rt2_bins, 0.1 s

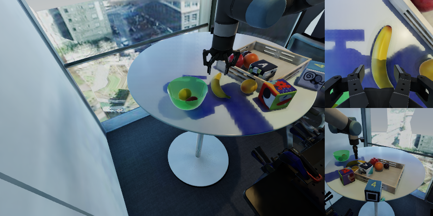R 578 105 81, 0 0 -100, -61 -79 0, 54. Camera 150 525 463, 66 -24 -72, -42 -90 -9

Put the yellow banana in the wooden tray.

0 128 128 128 128 128 128 94
